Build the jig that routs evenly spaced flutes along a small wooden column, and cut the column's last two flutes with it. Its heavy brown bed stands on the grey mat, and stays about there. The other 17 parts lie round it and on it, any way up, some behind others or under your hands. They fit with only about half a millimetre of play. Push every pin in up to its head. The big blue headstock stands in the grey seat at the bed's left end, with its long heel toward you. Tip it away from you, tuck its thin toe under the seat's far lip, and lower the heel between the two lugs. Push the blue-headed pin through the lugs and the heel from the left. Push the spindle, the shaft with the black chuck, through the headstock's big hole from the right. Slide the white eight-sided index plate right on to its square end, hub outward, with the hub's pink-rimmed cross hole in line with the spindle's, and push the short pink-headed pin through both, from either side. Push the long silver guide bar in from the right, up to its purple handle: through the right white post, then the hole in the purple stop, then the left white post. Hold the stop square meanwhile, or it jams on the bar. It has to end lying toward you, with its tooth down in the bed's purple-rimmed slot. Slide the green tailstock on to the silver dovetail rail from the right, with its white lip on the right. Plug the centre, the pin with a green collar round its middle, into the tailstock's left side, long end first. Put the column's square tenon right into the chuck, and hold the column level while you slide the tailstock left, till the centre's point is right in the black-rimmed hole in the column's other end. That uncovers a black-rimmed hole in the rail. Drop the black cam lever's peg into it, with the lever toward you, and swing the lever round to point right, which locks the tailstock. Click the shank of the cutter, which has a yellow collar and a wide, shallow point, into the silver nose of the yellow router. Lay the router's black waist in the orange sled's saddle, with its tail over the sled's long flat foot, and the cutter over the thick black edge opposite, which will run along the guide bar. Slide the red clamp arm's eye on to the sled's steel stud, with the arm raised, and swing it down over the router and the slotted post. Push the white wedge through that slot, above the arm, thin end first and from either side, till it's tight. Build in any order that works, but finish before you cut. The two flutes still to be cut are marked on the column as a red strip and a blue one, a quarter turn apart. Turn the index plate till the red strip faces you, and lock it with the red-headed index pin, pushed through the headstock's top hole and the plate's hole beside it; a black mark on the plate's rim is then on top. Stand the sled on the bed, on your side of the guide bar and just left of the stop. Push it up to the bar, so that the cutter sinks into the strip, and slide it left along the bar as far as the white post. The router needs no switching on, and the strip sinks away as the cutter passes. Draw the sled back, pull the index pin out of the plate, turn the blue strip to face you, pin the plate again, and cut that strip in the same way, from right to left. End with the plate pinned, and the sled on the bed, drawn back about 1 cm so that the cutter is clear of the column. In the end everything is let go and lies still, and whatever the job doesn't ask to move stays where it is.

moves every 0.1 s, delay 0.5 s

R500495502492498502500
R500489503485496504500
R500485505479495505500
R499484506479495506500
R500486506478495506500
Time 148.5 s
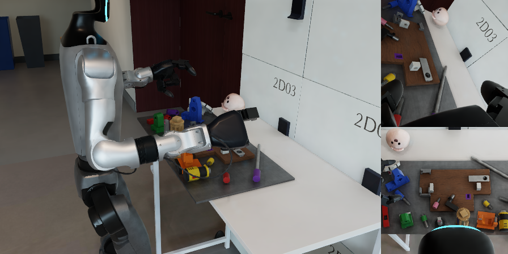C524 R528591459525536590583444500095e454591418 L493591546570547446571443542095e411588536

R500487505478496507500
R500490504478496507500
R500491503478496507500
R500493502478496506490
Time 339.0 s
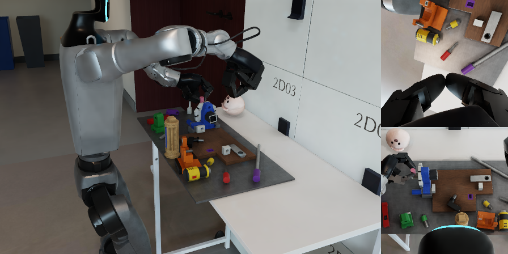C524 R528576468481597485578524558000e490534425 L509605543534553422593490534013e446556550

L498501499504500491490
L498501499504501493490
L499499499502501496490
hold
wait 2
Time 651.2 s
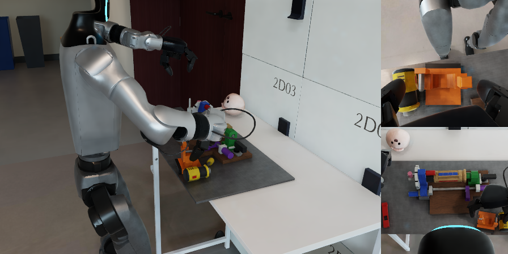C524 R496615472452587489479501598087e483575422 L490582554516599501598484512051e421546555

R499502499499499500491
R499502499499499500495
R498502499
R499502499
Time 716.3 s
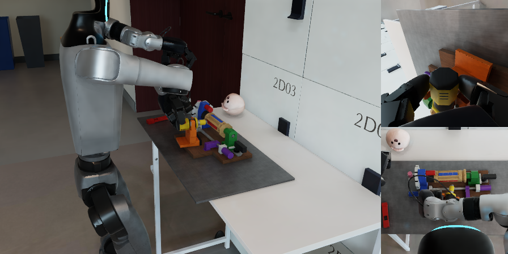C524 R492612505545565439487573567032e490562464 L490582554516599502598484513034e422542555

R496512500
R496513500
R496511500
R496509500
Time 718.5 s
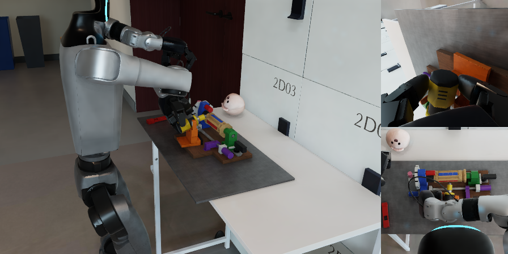C524 R492613505546564439487573567033e490562464 L490582554516599502598484513034e422542555

R495495502518501514490
R495495503518501514490
R495494503519500514490
R496494503519500515490
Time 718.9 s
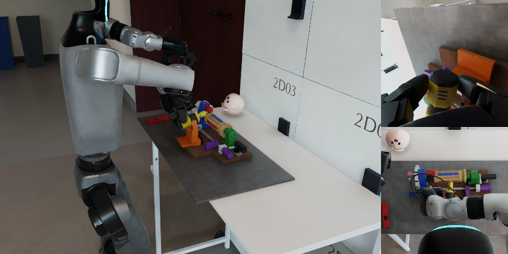C524 R493610505543570443485568572033e492561460 L490582554516599502598484513034e422542555

R495494503519500515490
R495494503518500515490
R495494503518500514490
R495493503519500514490
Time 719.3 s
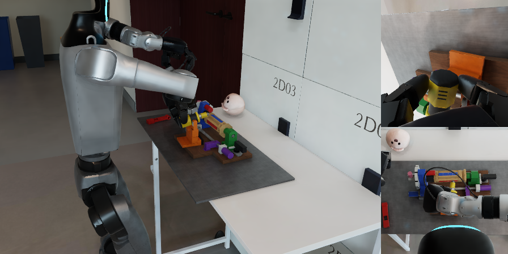C524 R493609505531585458478549584033e494562452 L490582554516599502598484513034e422542555

R495493504519500514490
R496493504513500510490
R497495503507499506490
R498497502503500503490
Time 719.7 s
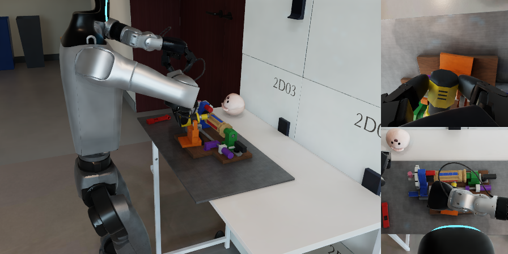C524 R492608505517596477472527592033e494564443 L490582554516599502598484513034e422542555

R498498501
R498498502
R498498501
R498499501
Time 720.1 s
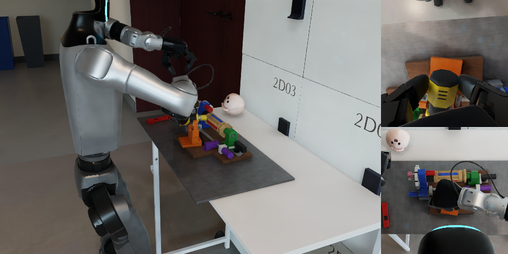C524 R491606505505600494470507595033e493566437 L490582554516599502598484513034e422542555

hold
hold
hold
hold
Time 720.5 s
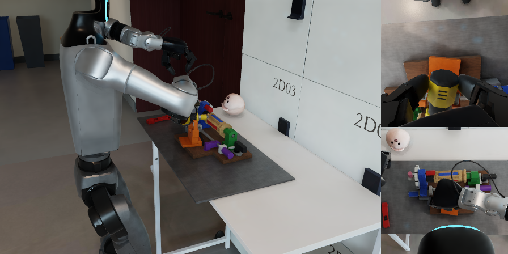C524 R491606506504600496470505595033e493566437 L490582554516599502598484513034e422542555

R502501501497497500490
R504503500493495499490
R504507499493496499490
R502511497495498500490
R501509498
R501509499
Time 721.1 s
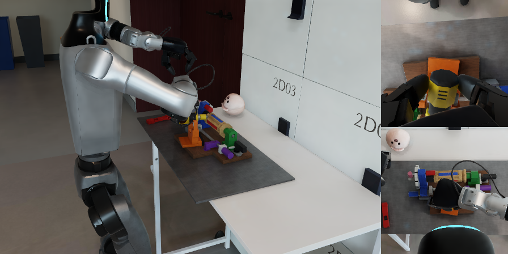C524 R491605506503600496469504595033e493566438 L490582554516599502598484513034e422542555

R501511498
R501510497
R501506498
R501504499
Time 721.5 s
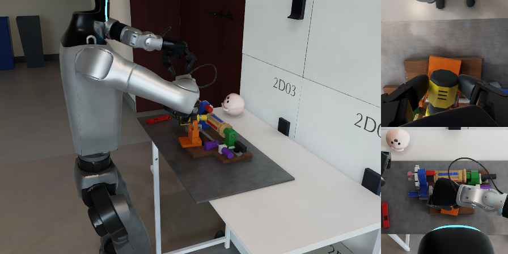C524 R492607506503600492466509594033e494565439 L490582554516599502598484513034e422542555

R501503499
R501503499
R501503498
R501502499
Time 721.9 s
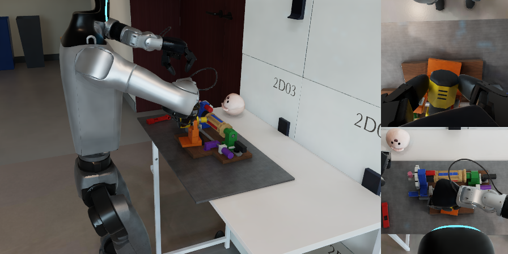C524 R492609506502600491466509594033e493566440 L490582554516599502598484513034e422542555

hold
hold
hold
hold
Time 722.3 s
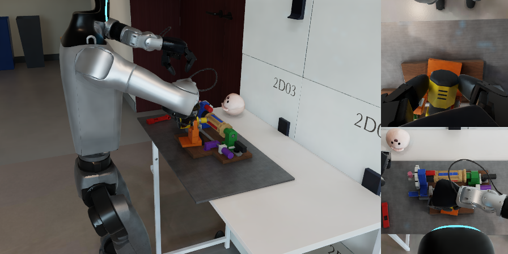C524 R492609506503600491466509594033e493566440 L490582554516599502598484513035e422542555

R501500500
R502501500
R502502500
R501502500
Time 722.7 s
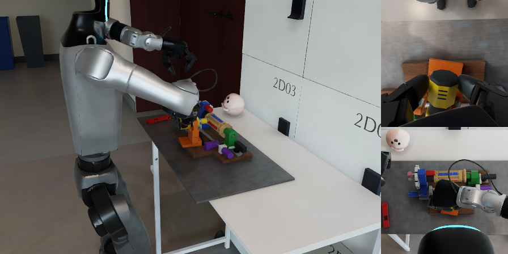C524 R492610506503599490466510594033e493566440 L490582554516599502598484513035e422542555

R501502501
R502502501
R501502500
hold
R500501499
R498502499
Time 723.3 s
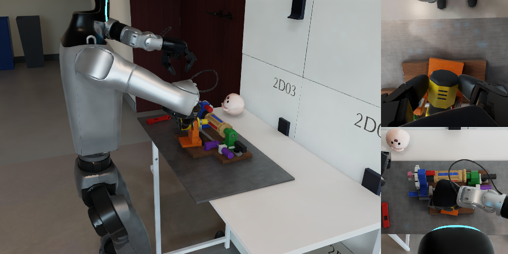C524 R492611506503599490466510593033e493566440 L490582554516599502598484513035e422542555

R498502499
R498502499
R499502499
hold
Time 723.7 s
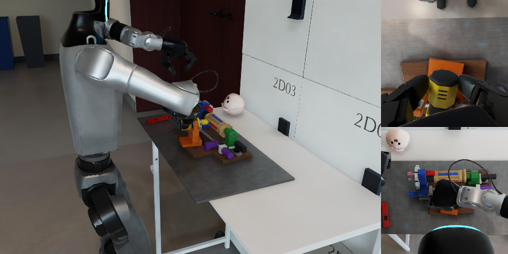C524 R492611506503600491465510593033e493567440 L490582554516599502598484513035e422542555

R500502500
R501503500
R501503500
R500503499
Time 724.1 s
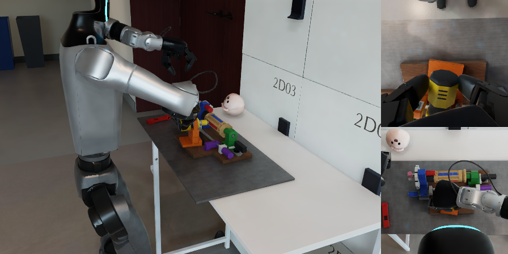C524 R492611506503600491466510593033e493567440 L490582554516599502598484513035e422542555

R500502499
hold
hold
hold
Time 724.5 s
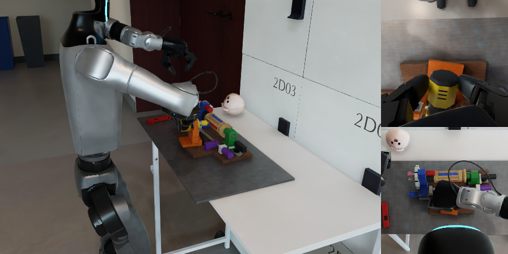C524 R492612506503600491466510593033e493567440 L490582554516599502598484513035e422542555

R500503500
R500505500
R500506500
R500505500
R500504500
R500504500
R500503500
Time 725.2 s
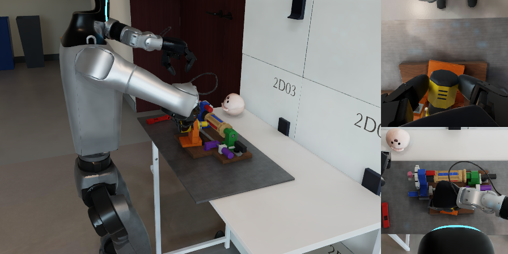C524 R492613506503600491466510593033e493567440 L490582554516599502598484513035e422542555

hold
hold
hold
hold
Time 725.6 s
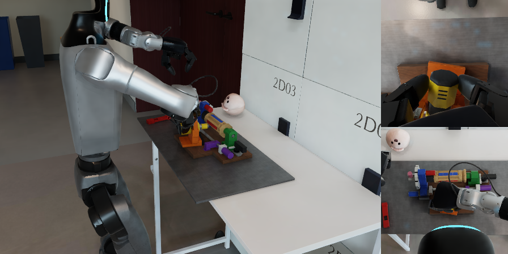C524 R492615506503600491466510594033e493568441 L490582554516599502598484513035e422542555

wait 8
R499501499499500500530
R499501499499500500530
R499501499499500500527
R500499501500500500517
R500498501500500500512
R500498501501500500509
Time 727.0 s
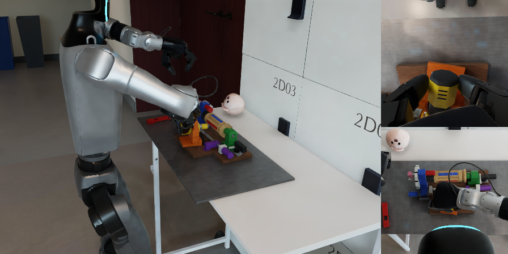C524 R492615506503600491466509594033e493568441 L490582554516599502598484513035e422542555

R501498501501500500507
R501498501501500500506
R501499501500500500506
R501499500500500500506
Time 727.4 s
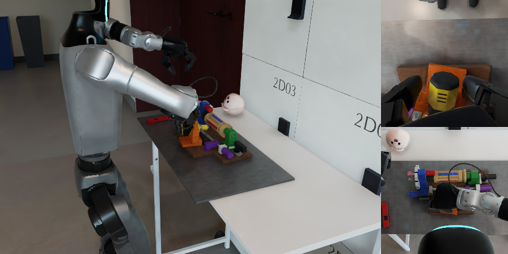C524 R492616506503599490466511593051e492568441 L490582554516599502598484513035e422542555

R501488501500500500505 L495510501500508501500
R500476502500500500505 L490520502501516503500
R503471497500506500505 L487527502502523503500
R507473491499511501505 L488528501503524503500
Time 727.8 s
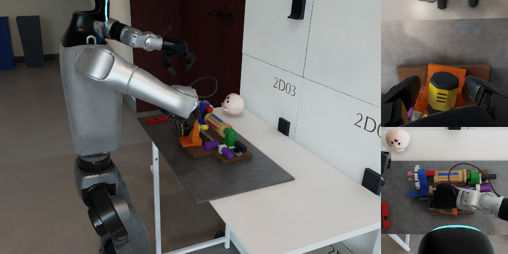C524 R492615506503599490466511593053e493568441 L490582554516599502598484513035e421542555

R514477484499517502505 L487529501502525503500
R516479481498520502505 L486529503502524503500
R518480480499521502505 L484529504502524503496
R517480479498522502505 L484530502502524503500
R518481479498522501505 L484530502502524504500
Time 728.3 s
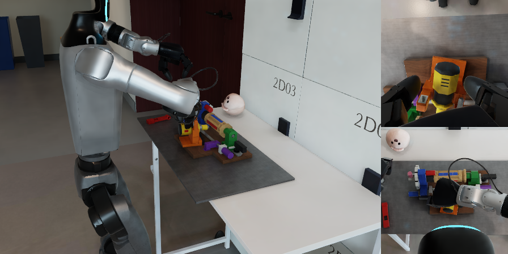C524 R494608505505599489469512594054e493565439 L487589554513599500599487495035e418543555

R518481479498522501505 L484530503501523504500
R519481479498522501505 L483530504501523504500
R520481478498522502505 L482530504502522505500
R520480478498522501505 L481530505502522505500
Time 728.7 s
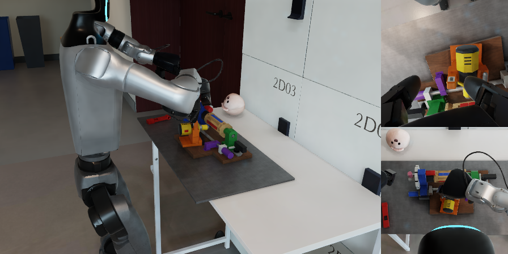C524 R500601498501599486492514599054e493562433 L482598555511599500594490466035e418545555

R520480478498522501505 L481530505502522505500
R520481478498522501505 L480531506502522505500
R521481478498523501505 L480530507503522505500
R522481477498523500505 L486519507502513503500
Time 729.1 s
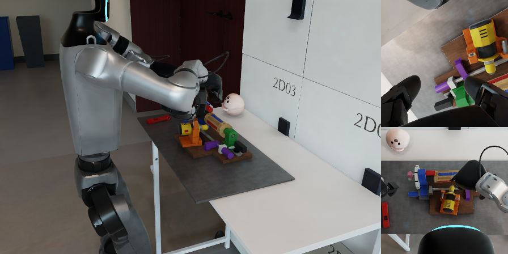C524 R508594490496599484520517596054e493559428 L477609556507600500577494437034e423551555

R522481477498523500505 L491508506501505502500
R521483477498522501505 L496500504
R518485480498519501505 L498501501
R516488483499516501505 L498501501
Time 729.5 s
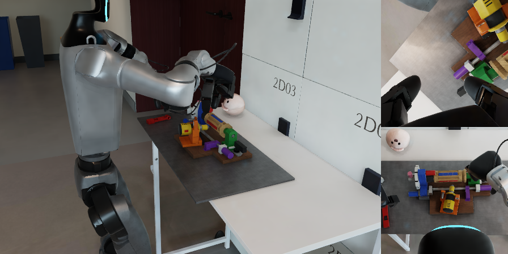C524 R514588483491598483541520589054e492555425 L473618556504600500560498420034e429556555

R511493489499511500505 L498500501
R509494490499509500505
R509494491499509499505
R510494491499508499505
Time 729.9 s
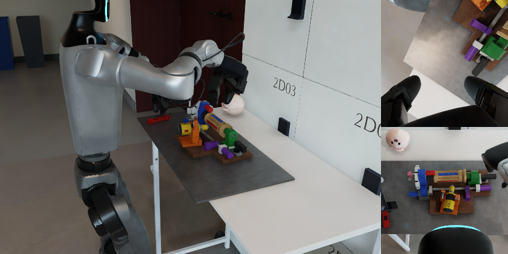C524 R521581476486598483561522576054e492552424 L470622557502600501553500415034e432559554

R510495491498508499505
R508496491498507499505
R508496491498507499505
R508496491498507499505
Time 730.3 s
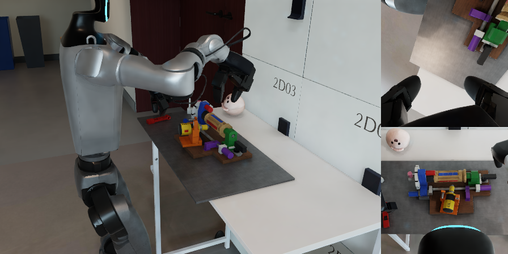C524 R524578472483597484570523567054e492550424 L469622557501600501553500415034e431559554

R508496492499506499505
R506498494499504499505
R504499495499503499505
R503500496499502499505
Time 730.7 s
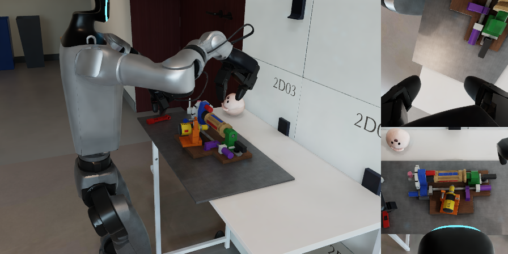C524 R526577471482597485574524563054e492549424 L470622558502600501553500415034e431558554

R503500497499502499505
R503499497499502499505
R503500497499502499505
R501500499499501499505
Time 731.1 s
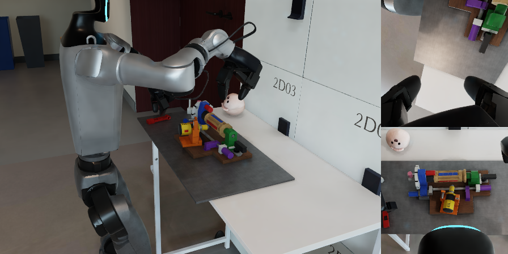C524 R527576469481597485577524559054e492548424 L470622557502600501553500415034e431558554

R501500499500500499505
R500500500500500500505
R500500500500500500505
R500500501500500500505
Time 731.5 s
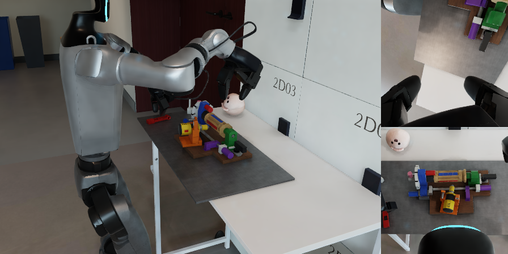C524 R527576469481597485578524558054e492548424 L470622557502600501553500415034e431558554

R500500501500500500505
R500500501500500500505
R500500500500500500505
R500500500500500500505
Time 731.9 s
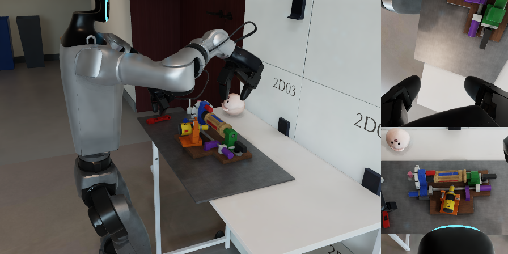C524 R528576468482597484578524558054e492548424 L470622557502600501553500415034e432559554

R500500500500500500505
R500500500500500500505 L501506500
R500500500500500500505 L501511501501501500500
R500500500500500500505 L500511501
R500500500500500500505 L497511502
R500500500500500500505 L497510501
R500500500500500500505 L498510501
R500500500500500500505 L498510502
R500500500500500500505 L497510502
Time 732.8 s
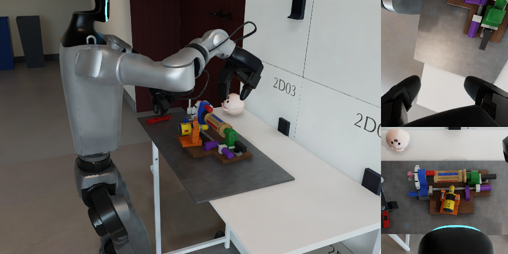C524 R528576468482597484578524558054e492548424 L471624557502600501553500415034e433560554

R500500500500500500505 L497510501
R500500500500500500505 L497507501
R500500500500500500505 L497506500
R500500500500500500505 L497504501500500501467
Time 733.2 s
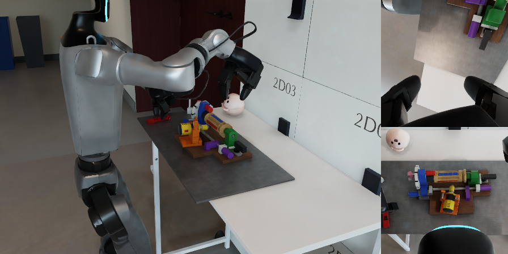C524 R528576468482597484578524558054e492548424 L471626558502600501553500415034e434562553

R500500500500500500505 L497504500500500502467
R500500500500500500505 L497504499500500502477
R500500500500500500505 L496503499500501502486
R500500500500500500505 L497503499500501501486
